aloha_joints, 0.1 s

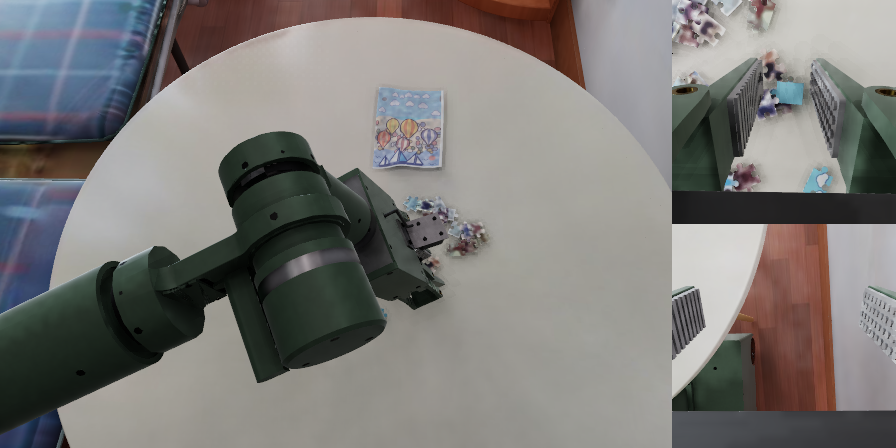R joints 123 -86 73 134 15 -146 -151, 321 -433 131, 32 1 -95, -2 -100 -2, 85. L joints -126 -123 144 -56 -12 78 3, 489 -94 35, 20 -34 -92, -90 -43 -3, 29. Camera 279 -48 604, 41 10 -91, 12 -99 -6
[-2.197, -2.140, 2.511, -0.976, -0.211, 1.365, 0.054, 0.34, 2.147, -1.503, 1.277, 2.336, 0.266, -2.542, -2.631, 1.00]

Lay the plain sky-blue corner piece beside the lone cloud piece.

[-2.223, -2.152, 2.497, -0.908, -0.244, 1.323, 0.122, 0.36, 2.147, -1.503, 1.277, 2.336, 0.266, -2.542, -2.631, 1.00]
